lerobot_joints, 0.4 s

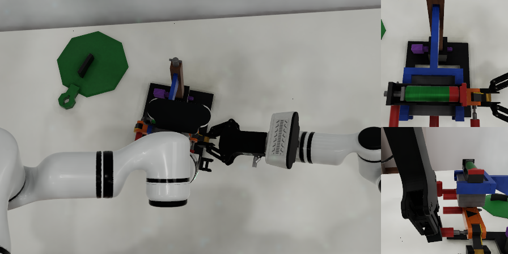R joints 25 101 -119 -44 131 56 -118, 365 -54 104, 27 86 -43, 96 -28 3, 12. L joints -80 -105 146 85 -58 -75 -81, 318 -19 128, 20 -4 -98, -27 -96 -1, 11. Camera 111 -3 1038, 29 -3 -96, -9 -100 0
{"right_j1.pos": 24.8, "right_j2.pos": 100.9, "right_j3.pos": -118.7, "right_j4.pos": -44.2, "right_j5.pos": 131.2, "right_j6.pos": 56.3, "right_j7.pos": -118.1, "right_grip.pos": 19, "left_j1.pos": -79.6, "left_j2.pos": -105.0, "left_j3.pos": 146.0, "left_j4.pos": 85.4, "left_j5.pos": -57.6, "left_j6.pos": -74.9, "left_j7.pos": -80.6, "left_grip.pos": 18}

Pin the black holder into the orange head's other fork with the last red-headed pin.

{"right_j1.pos": 24.8, "right_j2.pos": 100.9, "right_j3.pos": -118.7, "right_j4.pos": -44.2, "right_j5.pos": 131.1, "right_j6.pos": 56.3, "right_j7.pos": -118.1, "right_grip.pos": 0, "left_j1.pos": -80.4, "left_j2.pos": -105.4, "left_j3.pos": 145.2, "left_j4.pos": 81.3, "left_j5.pos": -58.7, "left_j6.pos": -73.6, "left_j7.pos": -77.6, "left_grip.pos": 0}
